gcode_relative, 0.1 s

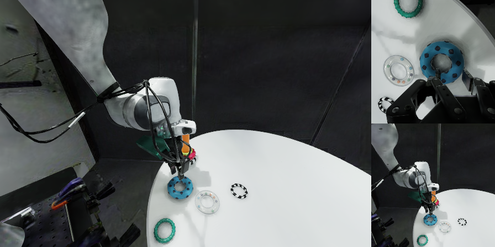R 482 -126 58, -3 -18 -98, 0 98 -18, 44. Camera 254 -417 473, 60 64 -48, 72 -69 -1

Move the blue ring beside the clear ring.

G91 G1 X-0.4 Y2.7 Z-0.4 A-0.2 B0.0 C0.3 S43.8
